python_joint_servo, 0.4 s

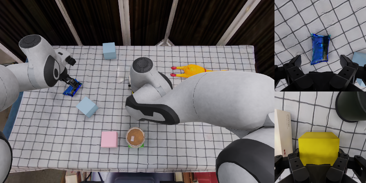R joints -8 27 29 -127 -25 149 77, 505 -44 52, 0 0 -100, -99 -14 0, 66. L joints 4 23 4 -122 -3 145 -6, 572 324 85, 0 0 -100, -50 -87 0, 85. Camera 223 -22 838, 37 -1 -93, 0 -100 1
right.servo_j([-0.144, 0.479, 0.500, -2.219, -0.444, 2.605, 1.343])
right.gripper.move(0.066)
left.servo_j([0.063, 0.408, 0.064, -2.126, -0.044, 2.535, -0.108])
left.gripper.move(0.085)

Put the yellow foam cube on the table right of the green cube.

right.servo_j([-0.171, 0.431, 0.533, -2.229, -0.402, 2.570, 1.310])
right.gripper.move(0.026)
